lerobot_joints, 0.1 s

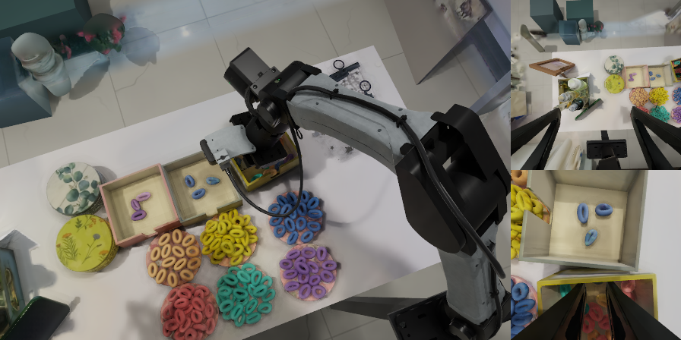R joints 24 128 95 -49 -24 -72, 388 -61 33, -3 43 -90, 99 14 3, 29. L joints 12 77 99 -83 6 12, 279 350 319, 48 -1 -88, -3 -100 -1, 98. Camera 150 -4 759, 28 -10 -96, -35 -94 0
{"right_j1.pos": 24.2, "right_j2.pos": 127.6, "right_j3.pos": 95.4, "right_j4.pos": -48.8, "right_j5.pos": -23.8, "right_j6.pos": -72.3, "right_grip.pos": 29, "left_j1.pos": 12.0, "left_j2.pos": 77.2, "left_j3.pos": 98.9, "left_j4.pos": -83.4, "left_j5.pos": 6.2, "left_j6.pos": 12.1, "left_grip.pos": 100}

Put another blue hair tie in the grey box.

{"right_j1.pos": 24.1, "right_j2.pos": 128.9, "right_j3.pos": 96.0, "right_j4.pos": -48.9, "right_j5.pos": -23.6, "right_j6.pos": -73.0, "right_grip.pos": 30, "left_j1.pos": 12.0, "left_j2.pos": 77.2, "left_j3.pos": 98.9, "left_j4.pos": -83.4, "left_j5.pos": 6.2, "left_j6.pos": 12.1, "left_grip.pos": 100}
